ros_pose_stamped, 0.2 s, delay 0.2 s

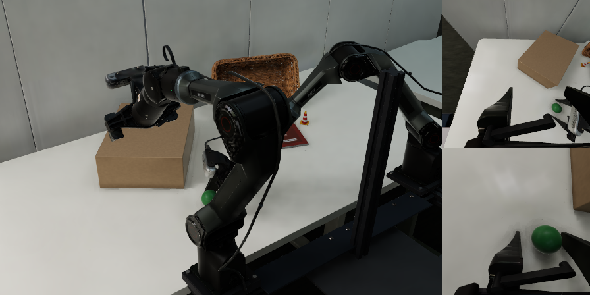R 248 154 19, 27 50 -83, 88 -47 1, 75. L 301 316 261, 68 1 -74, 2 -100 0, 101. Camera -592 705 805, 70 -48 -53, -57 -82 0
right_pose: {position: {x: 0.2483, y: 0.1536, z: 0.0190}, orientation: {x: -0.818, y: -0.493, z: -0.254, w: 0.150}}
right_gripper: {position: 0.0746}
left_pose: {position: {x: 0.3006, y: 0.3158, z: 0.2611}, orientation: {x: -0.932, y: -0.008, z: -0.363, w: 0.001}}
left_gripper: {position: 0.1005}

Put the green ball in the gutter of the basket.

right_pose: {position: {x: 0.2495, y: 0.1539, z: 0.0196}, orientation: {x: -0.818, y: -0.492, z: -0.256, w: 0.151}}
right_gripper: {position: 0.0713}
left_pose: {position: {x: 0.3006, y: 0.3158, z: 0.2611}, orientation: {x: -0.931, y: -0.008, z: -0.364, w: 0.001}}
left_gripper: {position: 0.1014}
